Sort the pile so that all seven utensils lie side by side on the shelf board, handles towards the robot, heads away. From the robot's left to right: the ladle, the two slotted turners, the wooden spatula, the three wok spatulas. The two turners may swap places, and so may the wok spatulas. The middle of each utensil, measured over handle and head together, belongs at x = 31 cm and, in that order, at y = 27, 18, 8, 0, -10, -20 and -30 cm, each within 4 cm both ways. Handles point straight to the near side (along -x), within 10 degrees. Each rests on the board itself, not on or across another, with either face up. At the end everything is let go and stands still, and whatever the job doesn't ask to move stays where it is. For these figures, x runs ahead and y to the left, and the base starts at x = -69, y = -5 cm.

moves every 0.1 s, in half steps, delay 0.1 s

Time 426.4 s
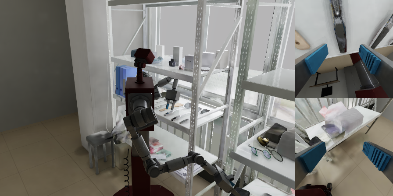C520 R629736507574568500502498400074e510695500 L550697713477591464555482418063e516661746 E550546

hold
hold
hold
hold
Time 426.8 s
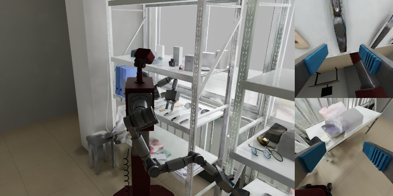C520 R630736507574568500502498400074e510695500 L550697713477590464555482418063e515661746 E550546

hold
hold
hold
hold
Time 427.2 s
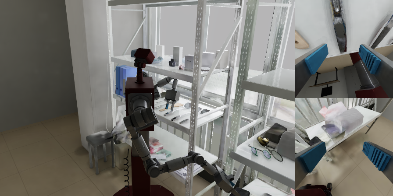C520 R630736507574568500502498400074e510695500 L550697713477590464555482418063e515661746 E550546

hold
hold
hold
hold
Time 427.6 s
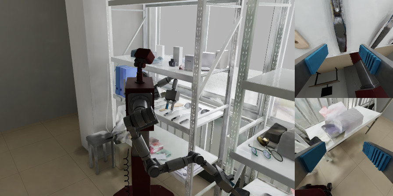C520 R630736507574568500502498400074e510695500 L550697713477590464555482418063e515661746 E550546

done
